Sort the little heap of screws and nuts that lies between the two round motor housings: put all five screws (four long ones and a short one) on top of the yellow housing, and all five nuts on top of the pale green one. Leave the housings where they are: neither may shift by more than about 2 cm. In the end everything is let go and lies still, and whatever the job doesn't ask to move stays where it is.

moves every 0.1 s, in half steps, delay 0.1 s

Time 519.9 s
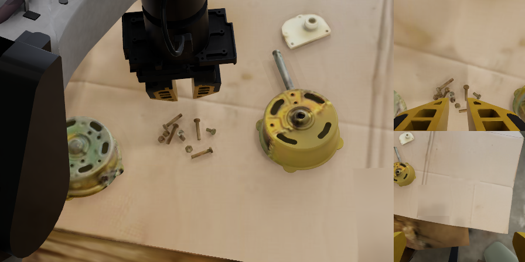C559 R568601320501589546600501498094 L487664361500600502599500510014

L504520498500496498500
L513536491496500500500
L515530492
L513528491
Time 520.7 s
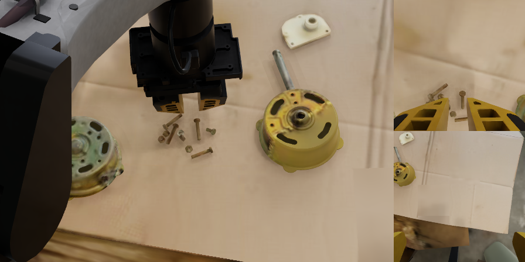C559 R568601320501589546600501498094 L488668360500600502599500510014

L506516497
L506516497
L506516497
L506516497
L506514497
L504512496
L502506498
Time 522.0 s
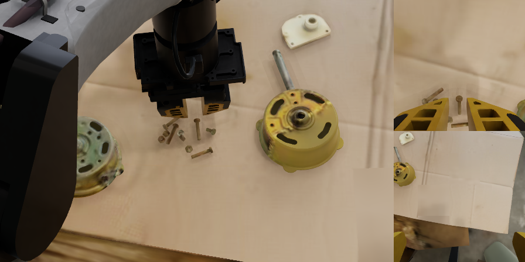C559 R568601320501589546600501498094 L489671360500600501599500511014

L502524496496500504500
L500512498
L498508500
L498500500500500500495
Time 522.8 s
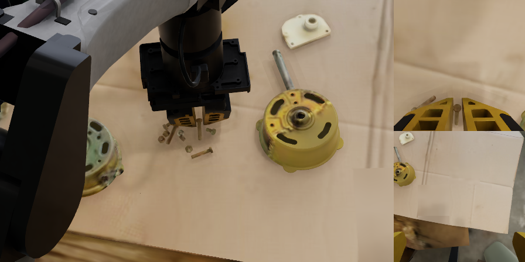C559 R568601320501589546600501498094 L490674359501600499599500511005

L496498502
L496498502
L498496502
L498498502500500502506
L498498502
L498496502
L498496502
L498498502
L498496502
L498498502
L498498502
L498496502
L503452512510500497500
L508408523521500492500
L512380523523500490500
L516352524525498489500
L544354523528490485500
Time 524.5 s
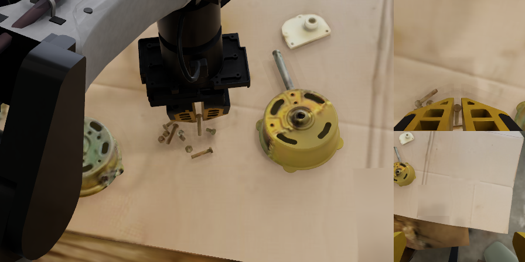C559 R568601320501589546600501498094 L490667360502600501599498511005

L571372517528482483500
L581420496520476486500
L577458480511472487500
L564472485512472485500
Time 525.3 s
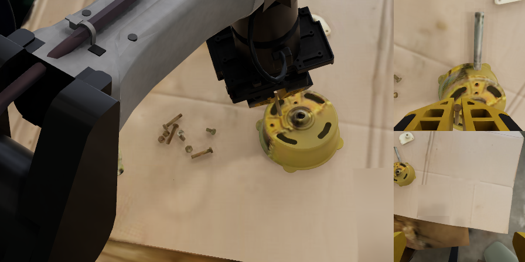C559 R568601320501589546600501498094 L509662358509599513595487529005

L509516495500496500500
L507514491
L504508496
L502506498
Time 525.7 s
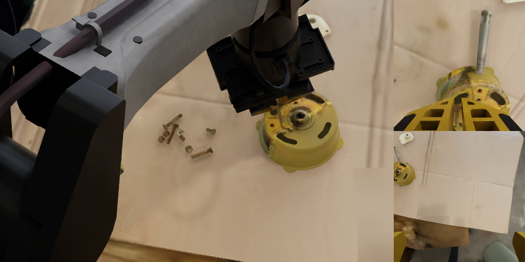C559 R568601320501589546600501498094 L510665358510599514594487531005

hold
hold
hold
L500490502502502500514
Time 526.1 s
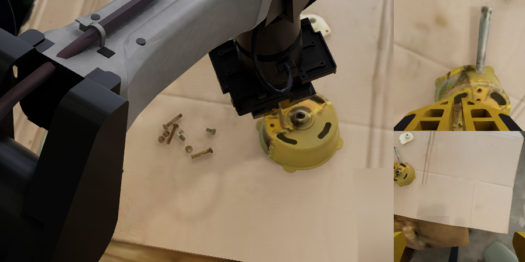C559 R568601320501589546600501498094 L510665358510599513594487531005

L502480504504502498508
L499442512511500493500
L498406522519498490500
L490384521519492488500
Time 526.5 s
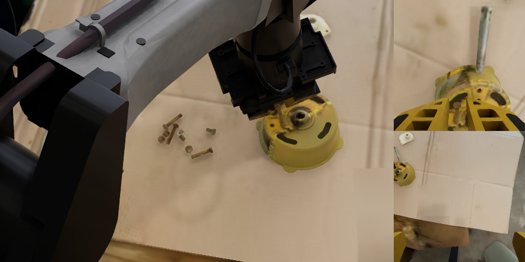C559 R568601320501589546600501498094 L510665358510599514594487531014

L486366521520486486500
L448390517503448490500
L406428514485412494500
L386480516480400498500
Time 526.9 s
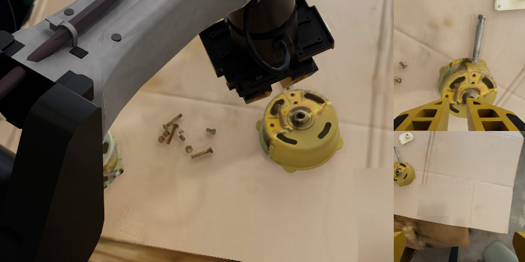C559 R568601320501589546600501498094 L504655357508599511587488548014

L391514519484404498500
L444562498486440503500
L492594481485472506500
L512576481489490505500
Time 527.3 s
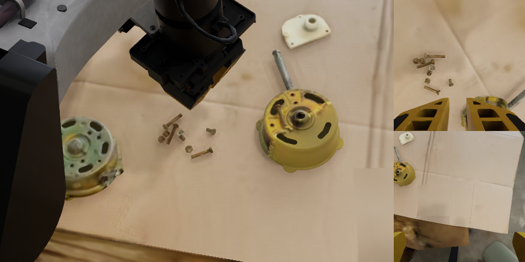C559 R568601320501589546600501498094 L491663359503600505563494578014

L514558479489498505500
L507522491
hold
L500496502
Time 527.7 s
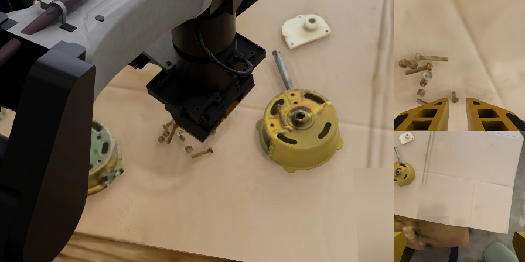C559 R568601320501589546600501498094 L493671356500600500563500578014

L500496502
L500496502
L500496502
L500496502
L500496502
L500496502
L500496502
L500496502
L500496502
L500496502
L497500492498500502500
L496504483492500503500
L496506483492500503500
L497510488494500503500
L504510500500500500500
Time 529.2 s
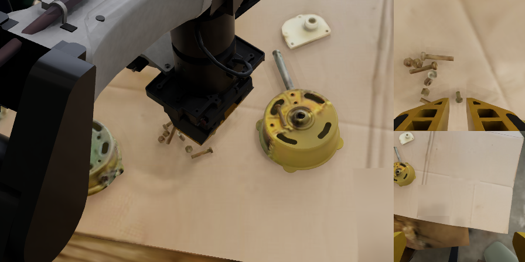C559 R568601320501589546600501498094 L493672355499600498562502578013

L507510507
L504516500
L504520500498502502500
L504518498
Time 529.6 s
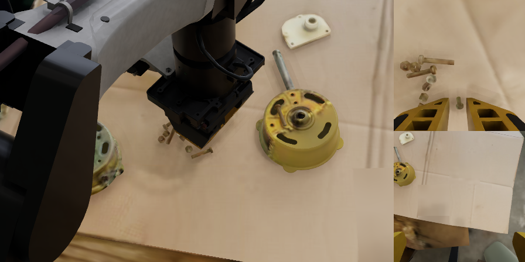C559 R568601320501589546600501498094 L493673355499600498562502578013

L502518496
L502506498
L504500500500502500500
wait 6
L502500500500500500495
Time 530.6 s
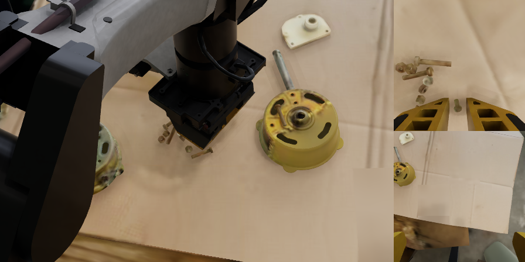C559 R568601320501589546600501498094 L493674355499600498562503578013

L500500500500500500495
L500500500500500500495
L498500500500500500495
L498500500500500500495
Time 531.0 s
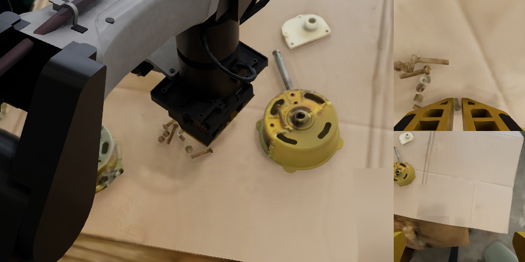C559 R568601320501589546600501498094 L493674355499600498562502578005

hold
L503456508509502495500
L510412519519504490506
L516386522523508488500
L520364520525512489500
L555362516532544487500
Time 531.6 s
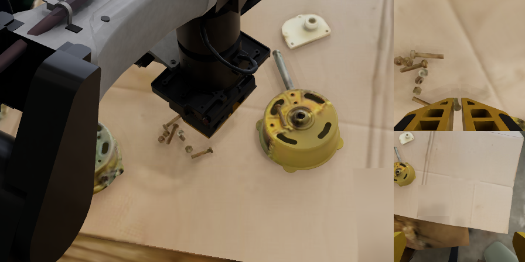C559 R568601320501589546600501498094 L495667357501600502564498577005

L589376513535574488500
L603422495535596494500
L601462480532604497500
L582510482526596503500
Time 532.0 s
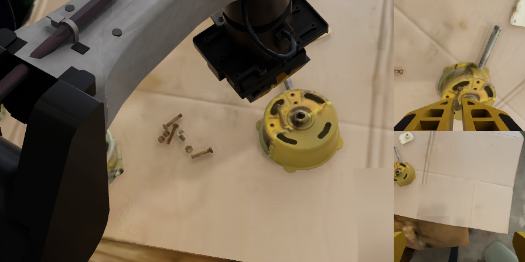C559 R568601320501589546600501498094 L513657358512598516589483543005

L566534485521588508500
L532506503520560504500
L499488514516536502500
L492514503506518505500
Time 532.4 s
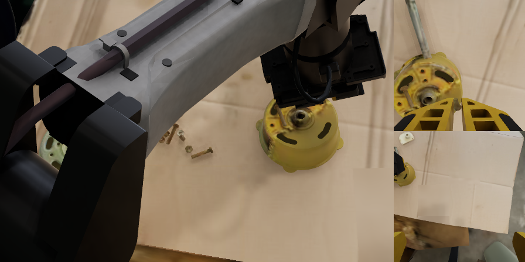C559 R568601320501589546600501498094 L523660356518596521598480507005

L497538490497508506500
L497536488495502506500
L495532491496500504500
L495522493
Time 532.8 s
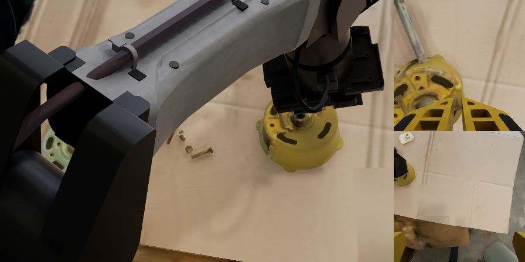C559 R568601320501589546600501498094 L523663356517597520598482504005

L494512495
L494508495
L494508495
L492508495
L494506495
L494508495
L494506497
L494506497
L494506497
L494506497
L494506497
L494506497
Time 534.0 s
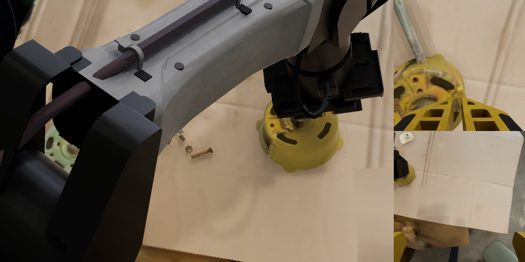C559 R568601320501589546600501498094 L523665356517597520598482504005

L494502497
hold
hold
hold
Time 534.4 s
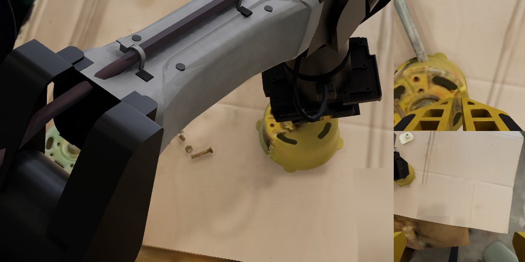C559 R568601320501589546600501498094 L522665355516597519598483505005

L498498502
L498498500
hold
L498496500
L498496500
L498496502
L498486502502500498514
L500476502504500498508
L495438512511500495500
L492400521517500490500
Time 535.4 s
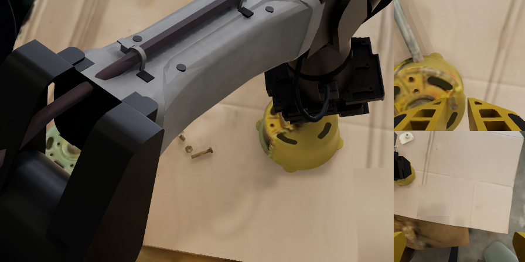C559 R568601320501589546600501498094 L523665355517597519598481504014

L490382523521504490500
L490370523523508490500
L457418510513534507500
L426474496501558526500
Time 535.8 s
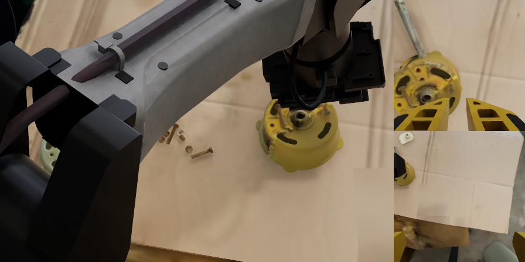C559 R568601320501589546600501498094 L522656356519596522598481498014

L410490493500584534500
L410486493502602534500
L410482493503614530500
L410476491503622526500
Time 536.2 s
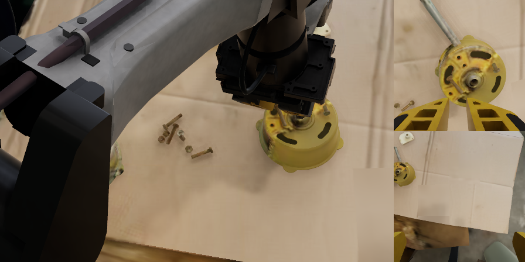C559 R568601320501589546600501498094 L508660353509599510590496457014

L420474500506618519500
L429476509508614515500
L436484511509592509500
L438492512507572507500
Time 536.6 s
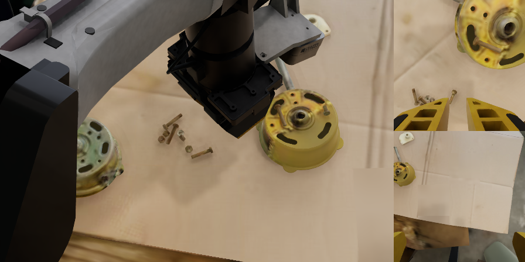C559 R568601320501589546600501498094 L496663351504600503556500417014

L469516505501548506500
L499538494497530506500
L513534491498516504500
L511536487495510506500
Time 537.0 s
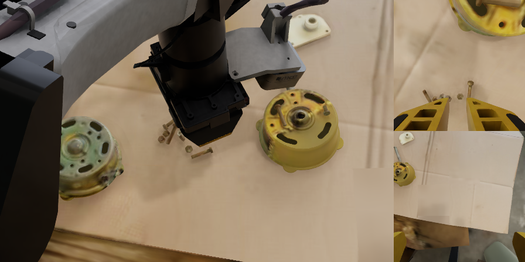C559 R568601320501589546600501498094 L493667352502600502540501408014

L505524490496506504500
L502510498
hold
hold
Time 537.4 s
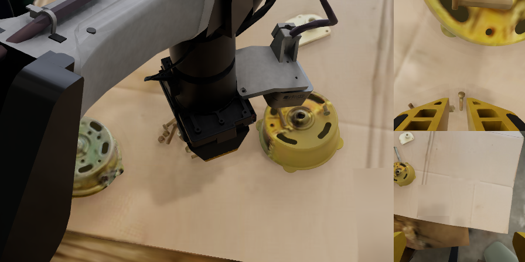C559 R568601320501589546600501498094 L494670350501600500538499407014

hold
hold
hold
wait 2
L500498504
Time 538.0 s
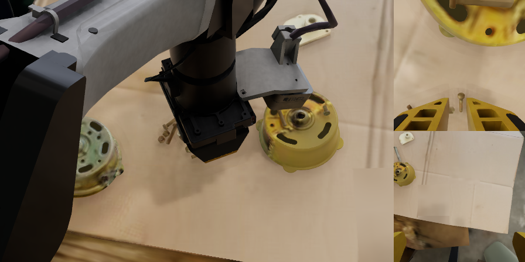C559 R568601320501589546600501498094 L494671350501600499537499407014

L500496504
L502506500500500500500
L504516496496500502500
L503522494
L503520494
L502510496498500502500
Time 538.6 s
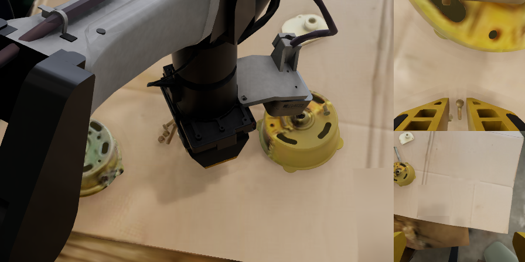C559 R568601320501589546600501498094 L494674350500600498537498407014

L500506496
L502500498500500500495
L502494498500500500495
L502498498500500500495
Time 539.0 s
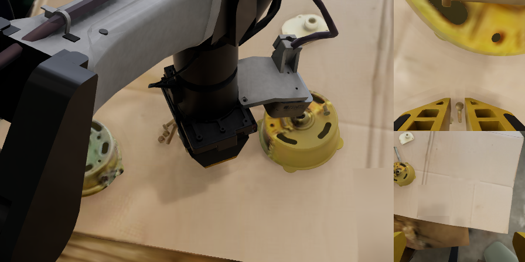C559 R568601320501589546600501498094 L493674350500600498537498407008

L502500496498500500495
L502500496498500500495
hold
hold
L502500496498500500506
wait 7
L509458511511500493500
L514416522519500488500
L518388522522496486500
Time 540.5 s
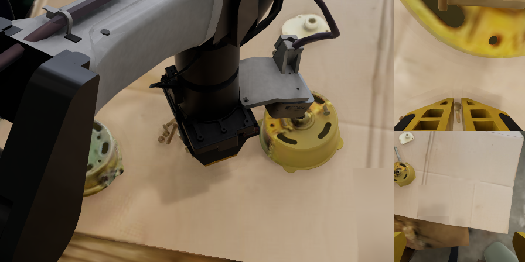C559 R568601320501589546600501498094 L494674350500600498536498407005

L520362522524494486500
L550382517519478488500
L578420508511462489500
L602452509514450483500
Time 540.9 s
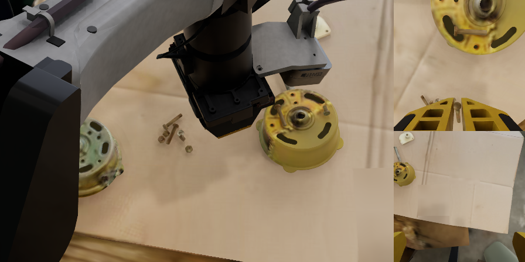C559 R568601320501589546600501498094 L502658352504600505541503409005

L609484513514442477500
L593500510510442477500
L581498513508442477500
L535492514506452483500
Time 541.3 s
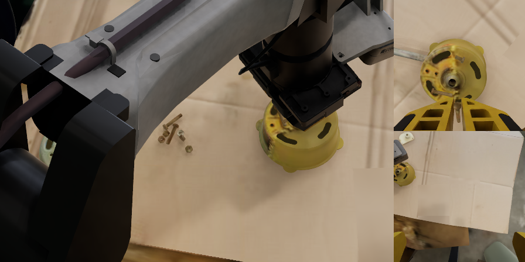C559 R568601320501589546600501498094 L519659351511599513561503421005

L496488516503462488500
L487514505498476496500
L493540491494488503500
L495532491496492504500
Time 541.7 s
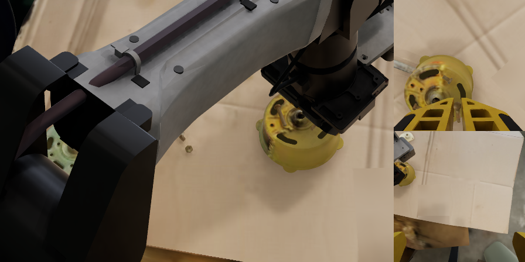C559 R568601320501589546600501498094 L522661351512598514570501428005

L494526495498494502500
L492516499
L492508501
L492504501
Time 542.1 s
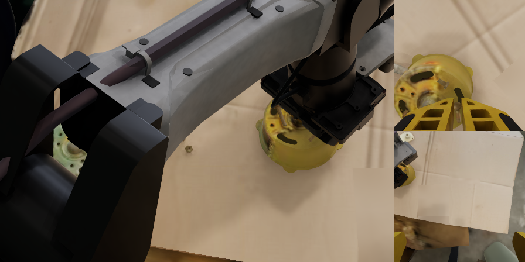C559 R568601320501589546600501498094 L522664351512599513570501429005

L492504501
L492502501
L492502501
L492502503
L492502501
L492502503
L492502501
L492502501
L492502501
L492500503
L492500503
L494498503
L494498503
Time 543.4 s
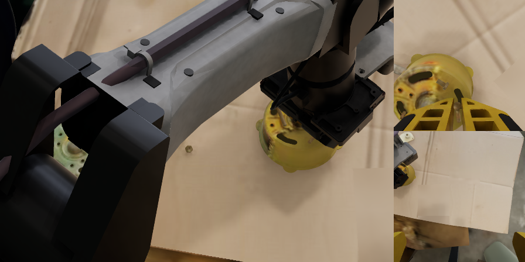C559 R568601320501589546600501498094 L522665350511599512571501429005

L494488503502496498514
L495478506504498496508
L489450509509496495500
L485422512511494491500
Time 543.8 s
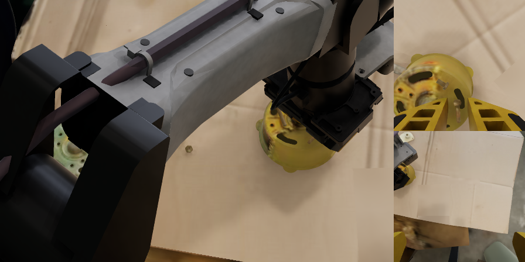C559 R568601320501589546600501498094 L522665350511599512571501429014

L480406514513490489500
L480392514513488487500
L453424511503460490500
L425462510490434497500
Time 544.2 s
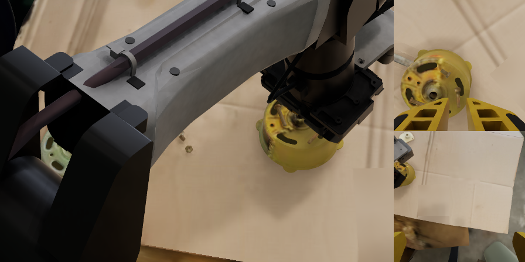C559 R568601320501589546600501498094 L520658350513598514574500432014

L400476510482406496500
L391478505482392496500
L393470505487382493500
L395462503491378493500
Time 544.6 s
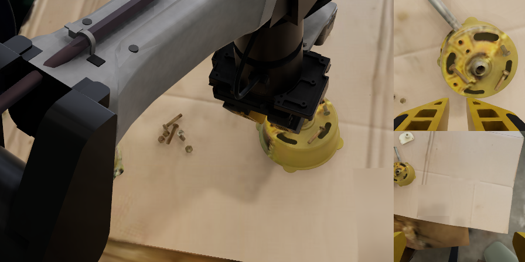C559 R568601320501589546600501498094 L505661351505600506597497474014

L406466510497382492500
L414478513501388492500
L424492514501408492500
L432498517505422494500
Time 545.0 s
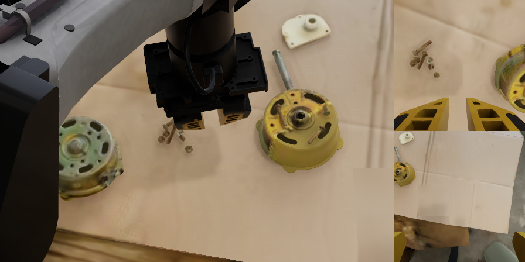C559 R568601320501589546600501498094 L491663351502600504596497528014

L463520504500452498500
L493540489496476502500
L505532486496492502500
L505528486496496504500
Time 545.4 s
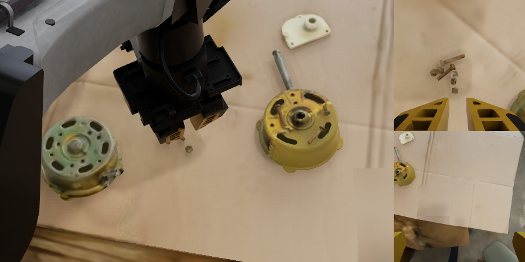C559 R568601320501589546600501498094 L487668352502600503589497545014

L501520490
L496510496
L492504499
L492504499
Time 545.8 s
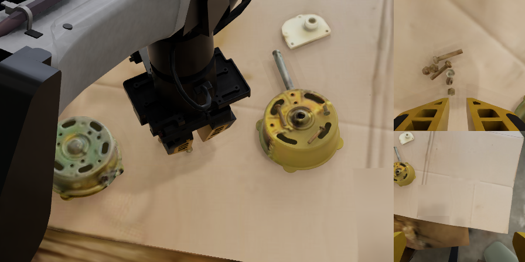C559 R568601320501589546600501498094 L489670351501600501589499545014

L492504499
L492504499
L492504499
L492502499
L494500499
hold
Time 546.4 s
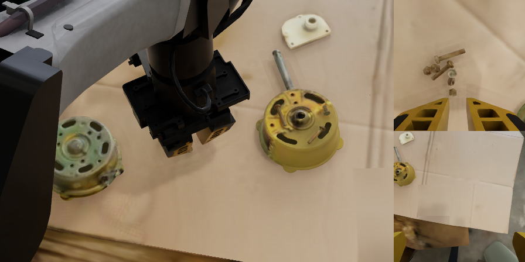C559 R568601320501589546600501498094 L488671350501600501589499546014

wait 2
L487502507500496500500
L477504512498494500500
L479506508
L481510506
L500512498496502502500
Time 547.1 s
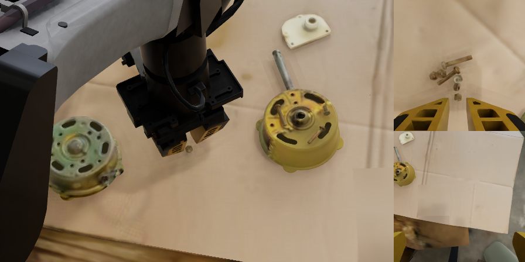C559 R568601320501589546600501498094 L486671351501600501588499548014

L513512489496506502500
L511516491496506504500
L507514493496504504500
L505514494496504502500
